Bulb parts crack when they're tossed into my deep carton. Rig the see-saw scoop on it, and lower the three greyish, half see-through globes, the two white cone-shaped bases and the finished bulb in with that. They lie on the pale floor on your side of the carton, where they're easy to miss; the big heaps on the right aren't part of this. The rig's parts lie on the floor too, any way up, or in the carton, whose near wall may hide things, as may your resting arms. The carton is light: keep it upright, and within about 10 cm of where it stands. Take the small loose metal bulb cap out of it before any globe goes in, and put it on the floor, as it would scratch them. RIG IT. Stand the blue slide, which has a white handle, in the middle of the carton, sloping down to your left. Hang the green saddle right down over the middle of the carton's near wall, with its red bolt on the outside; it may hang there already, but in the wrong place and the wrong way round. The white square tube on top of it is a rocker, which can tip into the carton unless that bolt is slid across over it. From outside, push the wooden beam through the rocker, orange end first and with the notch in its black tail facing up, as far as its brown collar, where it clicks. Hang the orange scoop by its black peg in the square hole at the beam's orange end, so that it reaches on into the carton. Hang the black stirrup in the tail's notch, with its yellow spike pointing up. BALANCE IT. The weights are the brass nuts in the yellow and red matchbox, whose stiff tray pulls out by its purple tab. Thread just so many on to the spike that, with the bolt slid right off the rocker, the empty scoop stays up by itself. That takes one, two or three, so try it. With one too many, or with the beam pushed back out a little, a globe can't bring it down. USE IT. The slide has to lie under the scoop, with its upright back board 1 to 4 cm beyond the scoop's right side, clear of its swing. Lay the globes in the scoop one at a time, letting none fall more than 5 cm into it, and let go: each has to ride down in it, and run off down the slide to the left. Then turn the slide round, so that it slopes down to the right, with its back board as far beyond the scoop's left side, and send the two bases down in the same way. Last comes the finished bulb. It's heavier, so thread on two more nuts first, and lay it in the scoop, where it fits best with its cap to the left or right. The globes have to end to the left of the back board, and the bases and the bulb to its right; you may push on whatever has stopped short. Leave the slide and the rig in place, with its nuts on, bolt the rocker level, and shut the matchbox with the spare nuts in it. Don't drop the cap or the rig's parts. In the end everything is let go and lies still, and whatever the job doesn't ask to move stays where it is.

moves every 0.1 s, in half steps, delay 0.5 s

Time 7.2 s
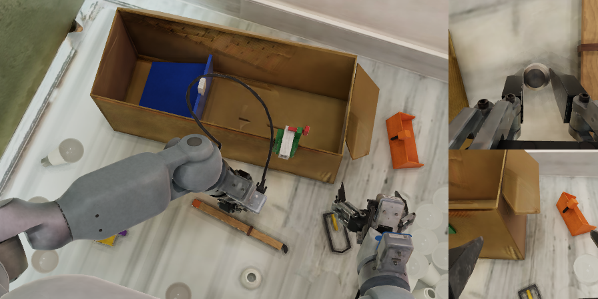C573 R575747305512558580599502484102e565688155 L522800306536593495452514413025e420697268

L509496501
L507496502
L504498501
L504498501
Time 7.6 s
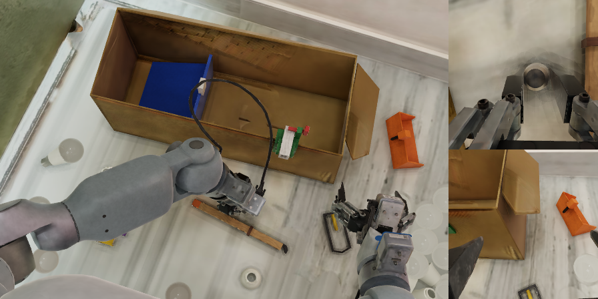C573 R575747305512558580599502484102e565688155 L522803307536593495453514413025e422697268

L504498501
L503498501
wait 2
L500498500500500500520
L500498500500500500520
L500500500500500500516
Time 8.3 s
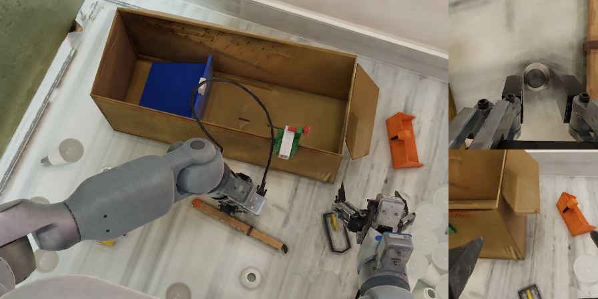C573 R575747305512558580599502484102e565688155 L523802307537593495452514413025e422697268

L500500500500500500505
hold
hold
hold
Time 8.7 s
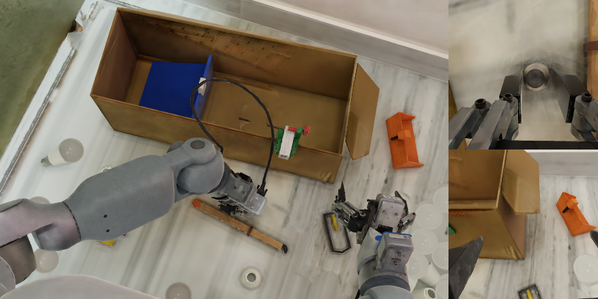C573 R575747305512558580599502484102e565688155 L523802307537593495452515413040e422697268

L492480501
L482458502
L482452502
L487456500
L495474498
L497492499
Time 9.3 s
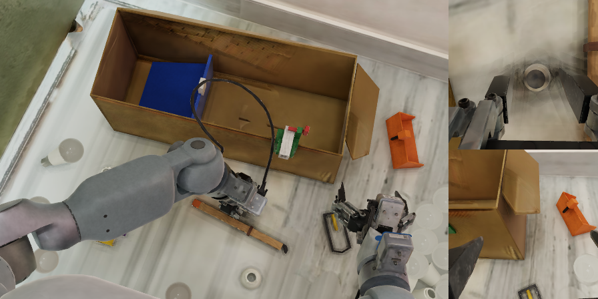C573 R575747305512558580599502484102e565688155 L522801307536593495452515413044e421697268

L499500496
L499502496
L499502496
hold
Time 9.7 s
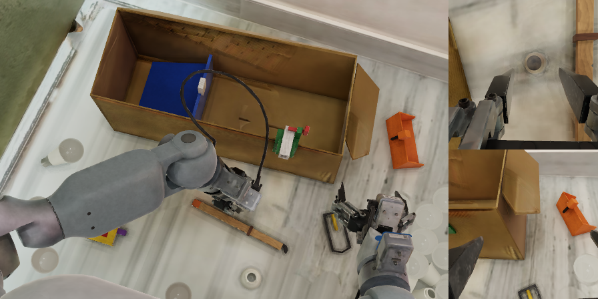C573 R575747305512558580599502484102e565688155 L519793308537593496452515413044e416695268

hold
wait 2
L499482503
L498464505501498502500
L493424515499494504500
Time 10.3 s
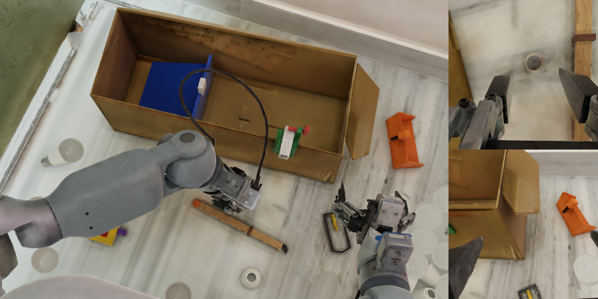C573 R575747305512558580599502484102e565688155 L519793307537593496452515413044e415695269

L486394522499492504500
L482376540501492504500
L474376543501494504500
L467382558501492504500e474468536
L461390564501492504500e478464539
L456402581502492506500
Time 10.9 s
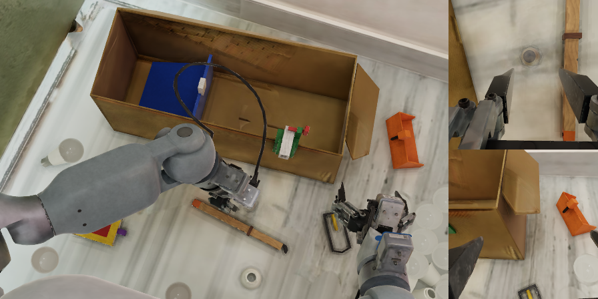C573 R575747305512558580599502484102e565688155 L516781309533594495456511411044e412692271

L450412589500492506500
L447434605500490506500
L445454616500488506500e491442560
L451482623501488508500e506446561
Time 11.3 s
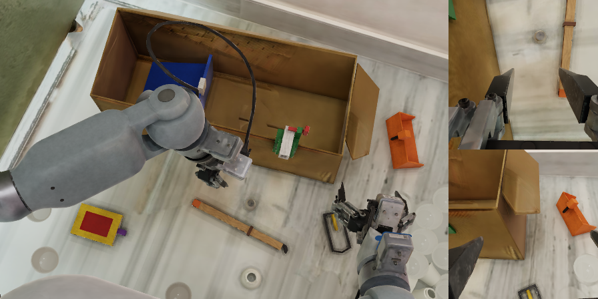C573 R575747305512558580599502484102e565688155 L509761316529595495460507409044e407686277

L454504630501490510500
L473536617499490509500
L483556610496490508500
L494568582496490508500e559482543
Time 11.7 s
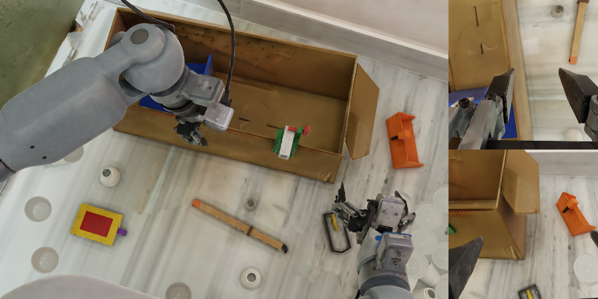C573 R575747305512558580599502484102e565688155 L498745336525597494466504406044e406677288

L497566560498490507500e551482537
L497550533500496506500
L501534516
L501516508
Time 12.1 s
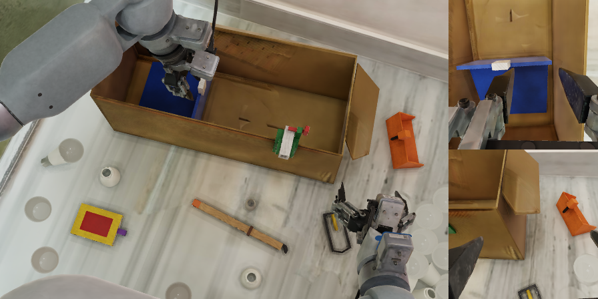C573 R575747305512558580599502484102e565688155 L492750360520598496471502404044e412671298

L501504504
L501500504
L501500504
L501498504
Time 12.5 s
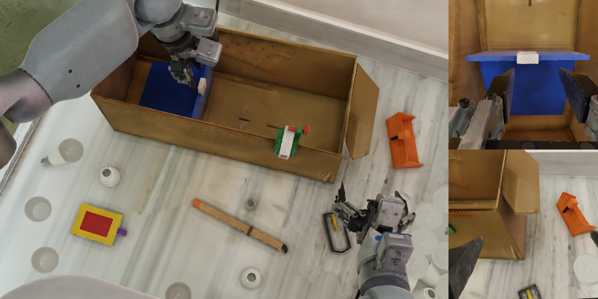C573 R575747305512558580599502484102e565688155 L491760367517598495475500403044e420670303

L503498503
hold
hold
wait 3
L503516503
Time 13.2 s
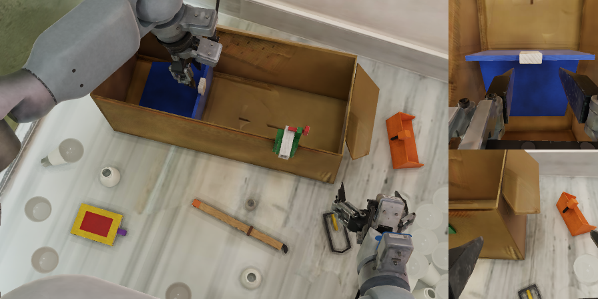C573 R575747305512558580599502484102e565688155 L492761368517598496475500403044e422670303

L506532504
L506544500
L503550497
L502548493
L500544494e516502503
L499526496e508496506
L496508499
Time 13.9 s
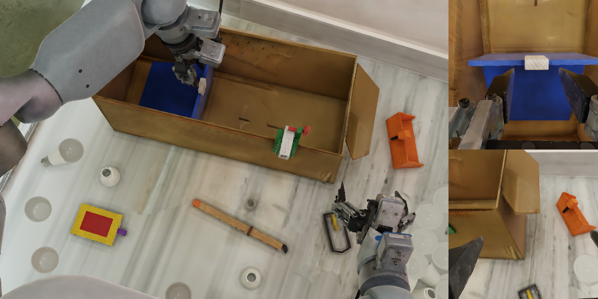C573 R575747305512558580599502484102e565688155 L494765369518598496475501403044e424671303

hold
hold
hold
L499502498500500500467
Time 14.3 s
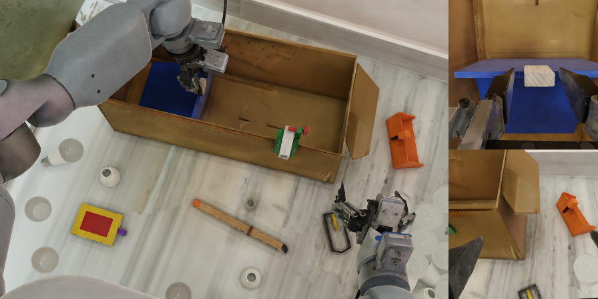C573 R575747305512558580599502484102e565688155 L494773368517598496475500403044e428673303

L499500498500500500467
L499500498500500500477
L497500499500500500486
L498500501500500500486
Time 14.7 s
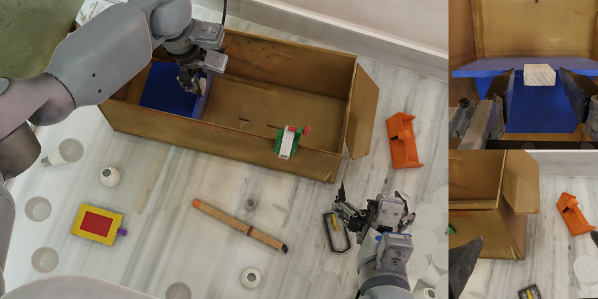C573 R575747305512558580599502484102e565688155 L494773369517598496475500403044e428672303

L498502501500500500486
hold
hold
hold
